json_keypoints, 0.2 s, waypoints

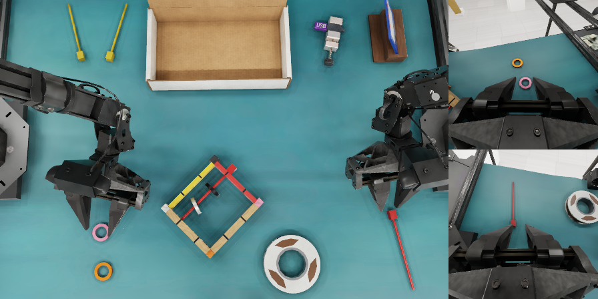R -113 -286 47, -73 -11 -68, -16 99 2, 26. L -142 225 42, -84 22 -50, 26 97 0, 37. Camera -166 4 766, 21 0 -98, -2 -100 0
{"right": {"points": [-26.0, -272.8, 128.4, -109.3, -308.2, 46.4, -116.7, -263.2, 47.2]}, "left": {"points": [-41.8, 198.5, 102.0, -134.7, 252.5, 41.4, -149.3, 197.2, 41.6]}}

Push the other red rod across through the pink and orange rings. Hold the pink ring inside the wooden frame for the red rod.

{"right": {"points": [-29.5, -282.6, 124.7, -112.5, -321.9, 44.1, -120.8, -276.9, 43.8]}, "left": {"points": [-41.7, 198.6, 101.9, -134.8, 252.2, 41.5, -149.2, 197.6, 41.6]}}
